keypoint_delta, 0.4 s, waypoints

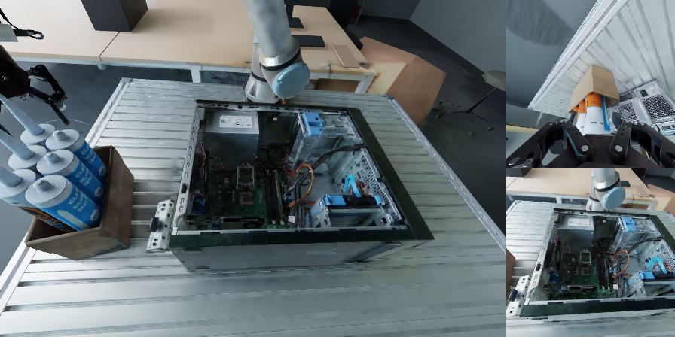R -361 290 274, 54 67 -51, 68 0 73, 76. Camera 486, 8 80 60, 100 -10 0

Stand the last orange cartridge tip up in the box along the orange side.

R490485510496501497502501503
